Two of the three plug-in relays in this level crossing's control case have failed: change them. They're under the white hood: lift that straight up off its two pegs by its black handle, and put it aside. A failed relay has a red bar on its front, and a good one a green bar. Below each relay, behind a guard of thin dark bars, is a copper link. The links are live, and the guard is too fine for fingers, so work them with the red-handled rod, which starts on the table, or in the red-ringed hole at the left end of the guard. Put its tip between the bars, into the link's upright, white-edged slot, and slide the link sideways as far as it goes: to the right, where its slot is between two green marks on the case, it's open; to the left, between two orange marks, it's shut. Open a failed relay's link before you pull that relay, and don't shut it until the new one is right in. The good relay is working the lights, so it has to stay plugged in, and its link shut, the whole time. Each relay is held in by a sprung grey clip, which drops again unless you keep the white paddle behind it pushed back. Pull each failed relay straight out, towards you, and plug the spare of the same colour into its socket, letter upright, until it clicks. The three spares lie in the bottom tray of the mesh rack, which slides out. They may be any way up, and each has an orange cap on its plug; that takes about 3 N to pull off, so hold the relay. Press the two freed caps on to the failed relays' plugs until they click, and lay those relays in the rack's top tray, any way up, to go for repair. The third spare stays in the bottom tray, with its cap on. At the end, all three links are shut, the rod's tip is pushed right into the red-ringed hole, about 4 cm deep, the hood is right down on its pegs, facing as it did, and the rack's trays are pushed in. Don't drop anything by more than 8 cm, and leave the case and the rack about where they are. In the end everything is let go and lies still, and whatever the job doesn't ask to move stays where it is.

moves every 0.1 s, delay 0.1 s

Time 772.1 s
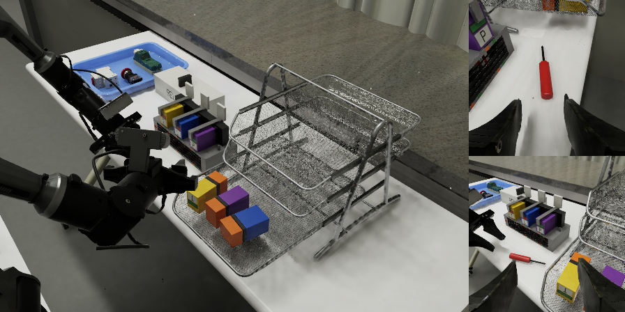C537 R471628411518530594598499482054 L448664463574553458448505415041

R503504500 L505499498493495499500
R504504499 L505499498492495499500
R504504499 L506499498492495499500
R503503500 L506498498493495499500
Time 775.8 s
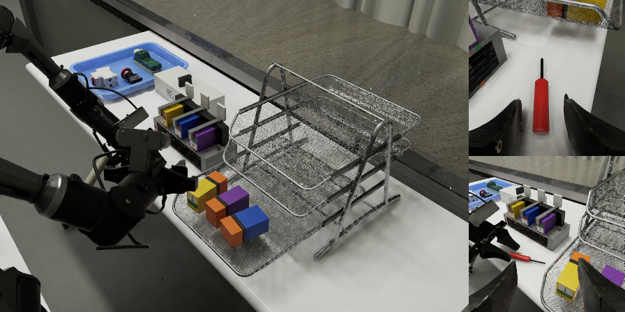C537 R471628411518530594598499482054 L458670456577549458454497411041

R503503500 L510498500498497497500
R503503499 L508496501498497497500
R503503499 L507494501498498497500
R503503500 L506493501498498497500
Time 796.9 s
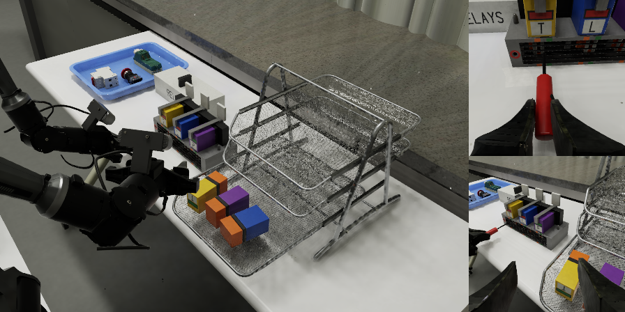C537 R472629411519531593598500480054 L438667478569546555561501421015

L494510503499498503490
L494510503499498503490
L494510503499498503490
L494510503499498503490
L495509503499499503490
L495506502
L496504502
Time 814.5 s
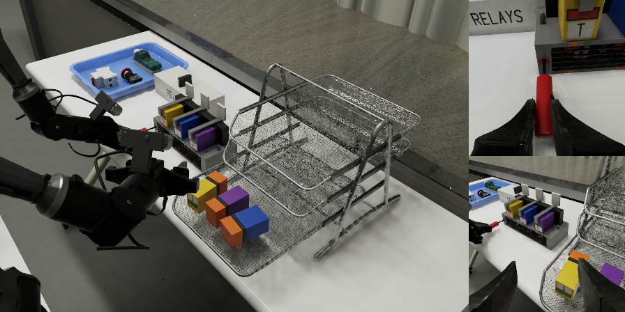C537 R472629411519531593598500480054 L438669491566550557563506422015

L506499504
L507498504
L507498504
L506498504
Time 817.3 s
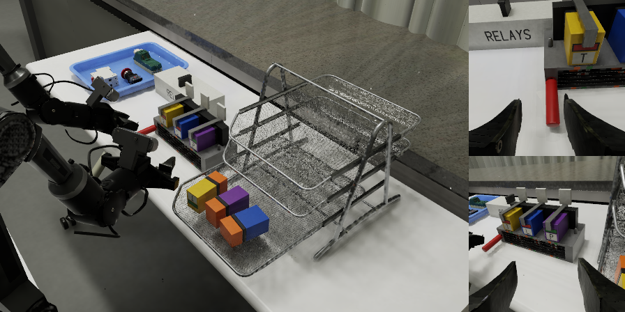C537 R463643435533523592593510464054 L436659493565549558564505423041

R490488529503504490500 L492460491495504499500
R490489533503506490500 L505466492490507497492
R489490536502508490500 L518471494485510495492
R487490539501510490500 L530473493482514494488
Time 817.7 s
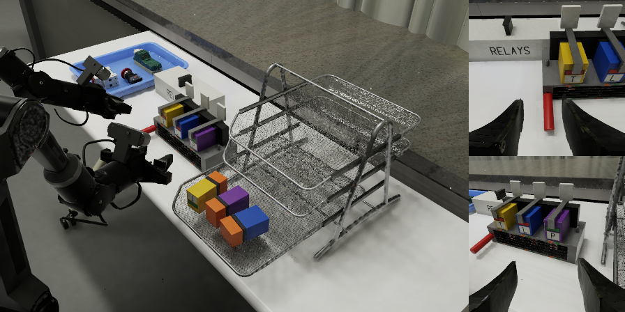C537 R461646442543525587589504455054 L436646491568551552562497421036

R487489540501512490500 L535474491482516495492
R488488539501513492500 L537473489483518496488
R488487538501514494500 L536474488483520498491
R491482528503509495500 L525485489488515500500
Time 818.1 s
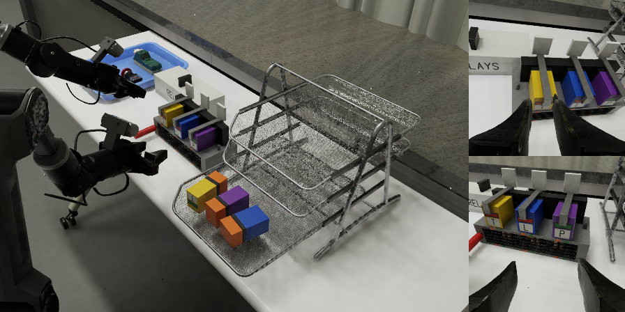C537 R457652453558529576580497441054 L448637491578554531549477416020

R492481528504510497500 L524487489489516502492
R492482532504511498500 L527483489489518502492
R494479528504508497500 L522485488490515502500
R500481531504507498500 L522483488491516503500
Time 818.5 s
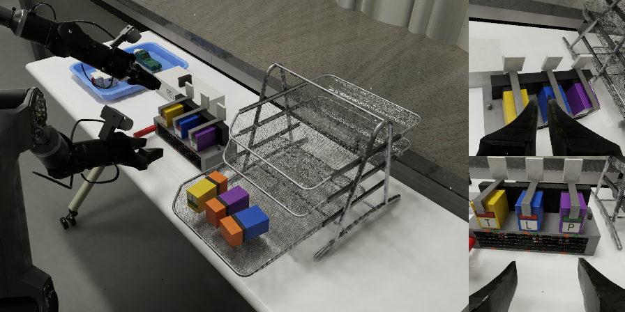C537 R455655460568534565569498428054 L458632491581557513536469412011

R507483536504506499500 L523482488491516504500
R508480532505504498500 L518485487492514503500
R510477525505499495500 L516495489494510503489
R511475521505496494500 L516501490495508502489
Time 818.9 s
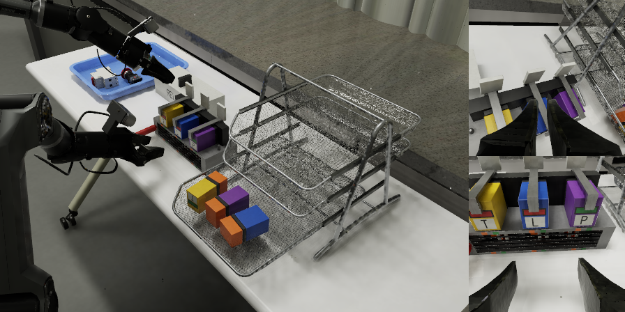C537 R455660467574539555560500420054 L466629490580560499524466409005

R511473521506495493500 L517503490495507501500
R509471522506494493500 L514501489494506501500
R505469521506493493500 L508495489495505500500
R501467519506492493500 L505493489495504499500
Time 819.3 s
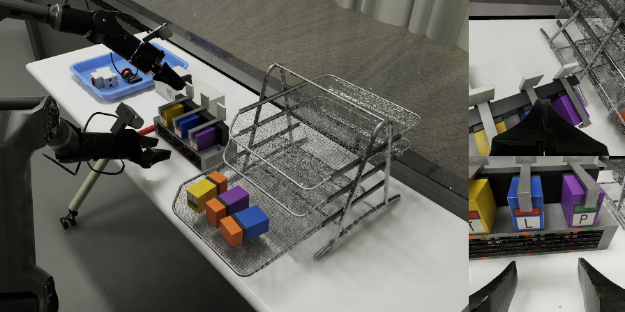C537 R459663468575539553558500418054 L472634490578562494521465409000

R499465517506492493500 L504492490496503498500
R499465517506492492500 L504493490496502498500
R499465516506492492500 L504493489496502498500
R499465516506493493500 L505492490495501498500
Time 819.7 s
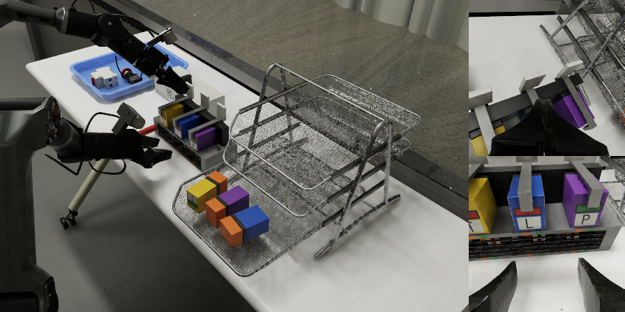C537 R459663469575539553558500419054 L473637490577563493520466408000

R500465516506493493500 L506490491495501497500
R500465516506493493500 L505488490495501497500
R500465515506493493500 L502486489496502497500
R499465515506493493500 L501483488496502497500
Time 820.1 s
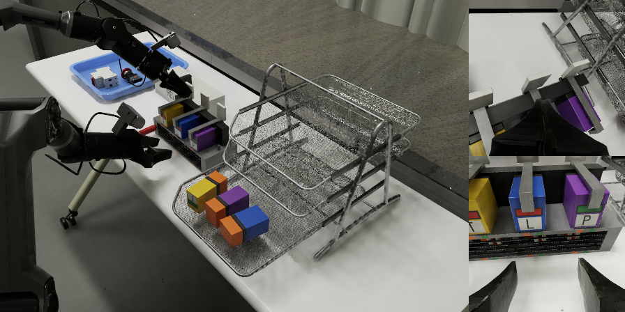C537 R459663469575539554558500419054 L475639491577564493520465408000

R499465515506493493500 L501482488496502496500
R499465516506493493500 L501482488495502496500
R499465516506493493500 L500483488495502497500
R499465515506493493500 L500483488495501497500
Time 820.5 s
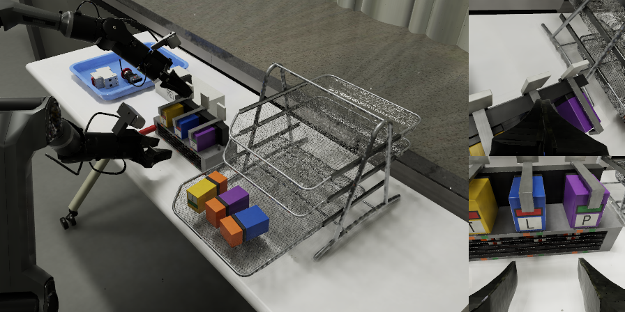C537 R459663469575539554558500419054 L475639491577563493520465408000

R499465515506493493500 L500484489496501497500
R499465515506493493500 L500484489496501497500
R499465515506493493500 L499484488495501497500
R499465515506493493500 L499484487495502498500
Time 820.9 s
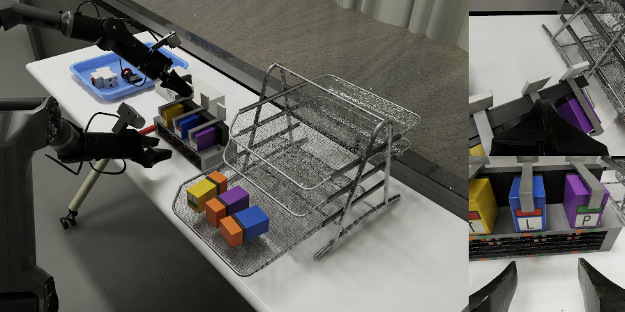C537 R459663469575539554559500419054 L475639491577563493520466408000

R499468514505494493500 L499484487495502498500
R499474512504495494500 L499484487495502498500
R499484508502496496500 L499485487495502498500
R500489505501497497500 L499484487495502498500
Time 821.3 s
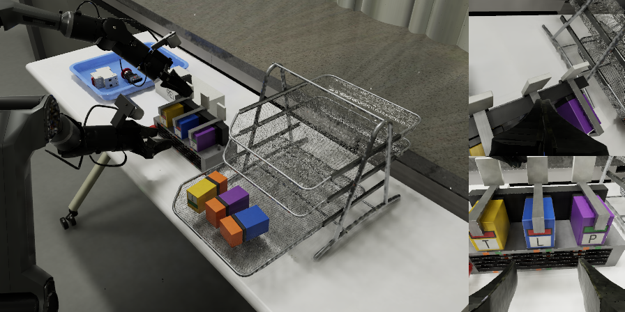C537 R459657472574535558561501421054 L475639491577563493520465408000

R500489505501497497500 L499484487495502498500
R499490505501497497500 L499485487495502498500
R499490505502497497500 L499485487496502498500
R498491505502497497500 L499484487496502498500
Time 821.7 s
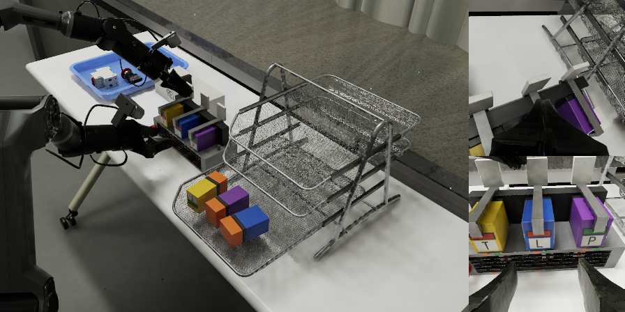C537 R460657472574535558561501421054 L475639491577563493520465408000

R498491505501497497500 L499485487495502498500
R499491505501497497500 L499484487495502498500
R499491505501497497500 L499484488495502498500
R499491504501497497500 L499484488495502498500
R499491504501497497500 L499484487495502498500
R499491504501497497500 L498485487495502498500
R499491504501497497500 L498485487495502498500
R499491505501497497500 L498485487496502498500
